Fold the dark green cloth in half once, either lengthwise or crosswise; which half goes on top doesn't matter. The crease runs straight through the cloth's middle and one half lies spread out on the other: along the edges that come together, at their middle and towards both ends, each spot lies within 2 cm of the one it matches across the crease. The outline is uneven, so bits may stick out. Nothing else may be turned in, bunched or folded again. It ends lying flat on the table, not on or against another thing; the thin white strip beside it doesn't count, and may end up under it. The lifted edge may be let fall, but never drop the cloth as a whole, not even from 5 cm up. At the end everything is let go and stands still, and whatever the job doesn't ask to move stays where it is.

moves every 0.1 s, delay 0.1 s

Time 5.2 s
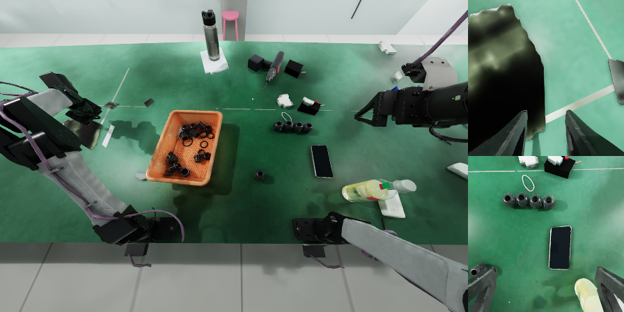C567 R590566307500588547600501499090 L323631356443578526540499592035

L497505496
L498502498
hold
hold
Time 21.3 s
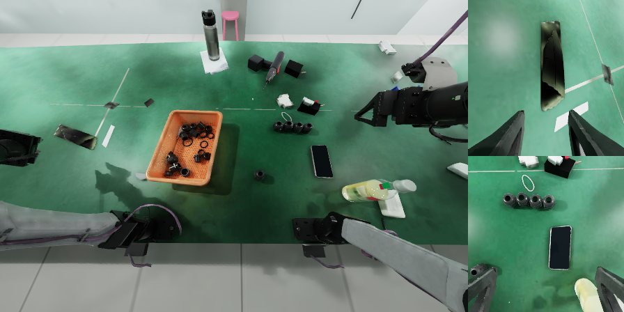C567 R590566307500588547600501499090 L323604305454571553532458585040

hold
hold
hold
hold
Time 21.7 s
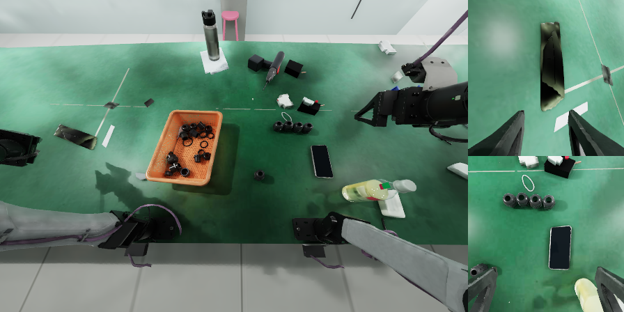C567 R590566307500588547600501499090 L323604305454571553532458585040

hold
hold
hold
hold
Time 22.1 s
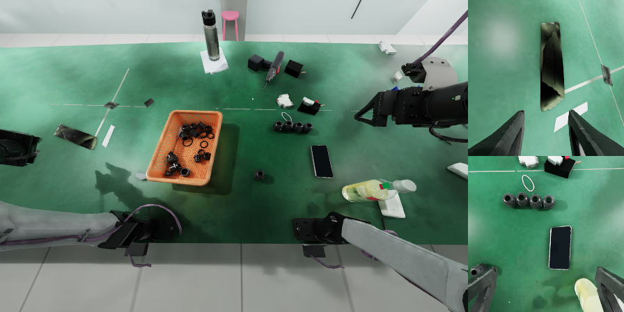C567 R590566307500588547600501499090 L323604305454571553532458585040

hold
hold
hold
hold
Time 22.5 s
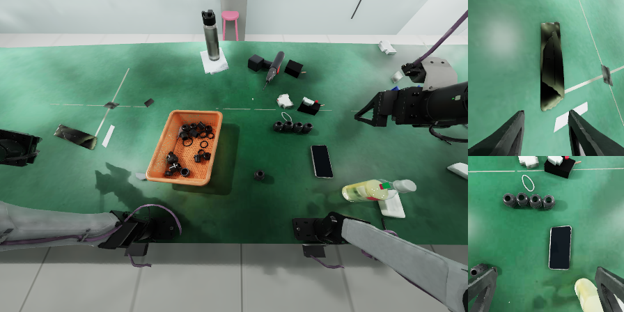C567 R590566307500588547600501499090 L323604305454571553532458585040

done
